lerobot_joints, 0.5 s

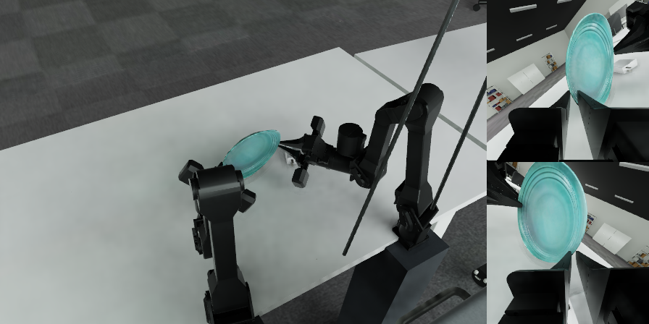R joints 18 104 13 86 -17 -32, 340 -87 99, 81 58 -7, 52 -68 52, 5. L joints -15 102 12 87 22 32, 337 96 108, 80 -59 -4, -52 -67 -52, 9. Camera -359 420 871, 63 -35 -70, -48 -88 0
{"right_j1.pos": 17.8, "right_j2.pos": 103.5, "right_j3.pos": 13.5, "right_j4.pos": 85.5, "right_j5.pos": -17.3, "right_j6.pos": -32.4, "right_grip.pos": 6, "left_j1.pos": -14.6, "left_j2.pos": 101.9, "left_j3.pos": 12.4, "left_j4.pos": 86.8, "left_j5.pos": 21.8, "left_j6.pos": 32.4, "left_grip.pos": 10}

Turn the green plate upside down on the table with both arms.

{"right_j1.pos": 18.0, "right_j2.pos": 103.7, "right_j3.pos": 13.6, "right_j4.pos": 86.6, "right_j5.pos": -17.8, "right_j6.pos": -39.9, "right_grip.pos": 2, "left_j1.pos": -15.2, "left_j2.pos": 102.2, "left_j3.pos": 12.4, "left_j4.pos": 86.8, "left_j5.pos": 21.8, "left_j6.pos": 40.3, "left_grip.pos": 4}
